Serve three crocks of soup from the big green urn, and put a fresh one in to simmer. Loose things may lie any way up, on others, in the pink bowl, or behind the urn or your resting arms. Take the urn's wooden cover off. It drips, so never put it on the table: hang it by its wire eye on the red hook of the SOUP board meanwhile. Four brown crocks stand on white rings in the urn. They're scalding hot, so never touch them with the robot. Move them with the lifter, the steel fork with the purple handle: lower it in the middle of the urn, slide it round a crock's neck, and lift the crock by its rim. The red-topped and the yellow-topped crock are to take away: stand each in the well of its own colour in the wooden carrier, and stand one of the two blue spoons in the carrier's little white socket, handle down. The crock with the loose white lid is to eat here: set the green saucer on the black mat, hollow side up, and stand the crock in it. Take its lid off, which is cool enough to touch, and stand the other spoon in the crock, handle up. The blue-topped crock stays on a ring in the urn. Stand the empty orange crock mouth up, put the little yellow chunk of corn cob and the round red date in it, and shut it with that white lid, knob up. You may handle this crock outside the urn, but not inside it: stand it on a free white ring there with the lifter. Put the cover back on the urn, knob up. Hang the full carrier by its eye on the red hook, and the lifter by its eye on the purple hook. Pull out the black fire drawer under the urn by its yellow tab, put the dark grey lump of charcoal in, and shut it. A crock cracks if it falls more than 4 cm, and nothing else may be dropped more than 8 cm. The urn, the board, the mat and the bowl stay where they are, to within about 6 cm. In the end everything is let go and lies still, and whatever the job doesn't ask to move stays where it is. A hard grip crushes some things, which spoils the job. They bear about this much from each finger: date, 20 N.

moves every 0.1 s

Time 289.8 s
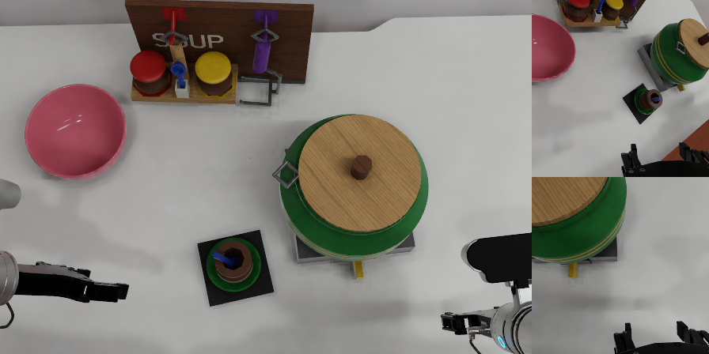C571 R567737280498598520599500511061e615647238 L450712288552585510582454465061e382617239

done
